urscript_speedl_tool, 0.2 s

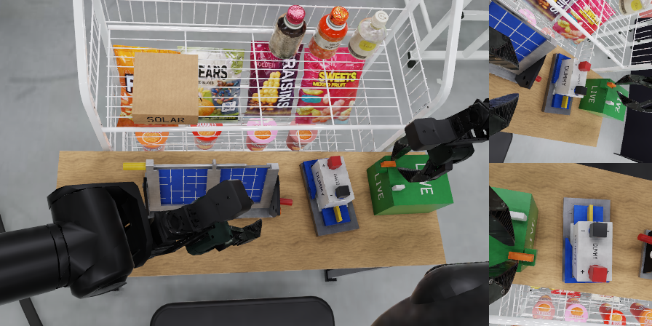R 454 818 291, -20 98 -6, -20 2 98, 31. L 128 776 169, 68 67 30, 41 -1 -91, 32. Camera 854, 13 94 32, 99 -14 0

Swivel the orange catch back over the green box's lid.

speedl(in_tool([0.000, -0.011, -0.054, 0.00, 0.00, 0.00]), a=5) # right
rq_move(170) # right
speedl(in_tool([0.000, 0.000, 0.000, 0.00, 0.00, 0.00]), a=5) # left
rq_move(163) # left
